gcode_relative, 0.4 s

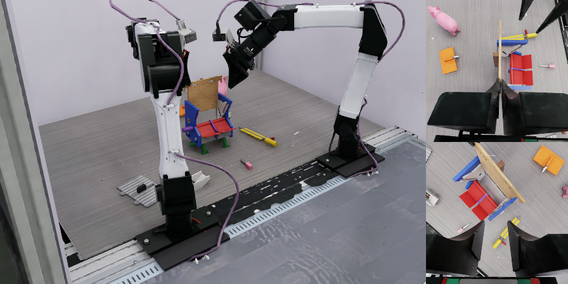R 289 -68 216, 49 48 -73, 71 -71 2, 38. L 356 46 220, -6 -87 -49, -100 7 0, 4. Camera -726 720 745, 71 -50 -50, -58 -82 0

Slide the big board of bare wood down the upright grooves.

T1 G91 G1 X0.0 Y0.0 Z0.0 A0.0 B0.0 C0.0 S38.7
T2 G91 G1 X0.3 Y0.5 Z-10.7 A0.0 B0.0 C0.0 S0.0
